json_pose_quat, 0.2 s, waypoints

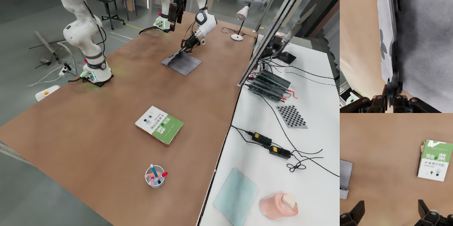R 546 -447 485, -4 -1 -100, 11 -99 0, 87. L 417 2 97, -55 -41 -73, 82 -8 -57, 11. Camera 834 -1101 777, -23 55 -80, 89 46 7
{"right": {"position": [0.546, -0.447, 0.485], "rotation": [0.002, 0.998, 0.055, -0.020], "gripper": 0.087}, "left": {"position": [0.417, 0.002, 0.097], "rotation": [0.064, -0.641, -0.674, 0.361], "gripper": 0.011}}

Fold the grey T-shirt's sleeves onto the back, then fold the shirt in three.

{"left": {"position": [0.435, -0.001, 0.071], "rotation": [0.091, -0.625, -0.687, 0.361], "gripper": 0.000}}
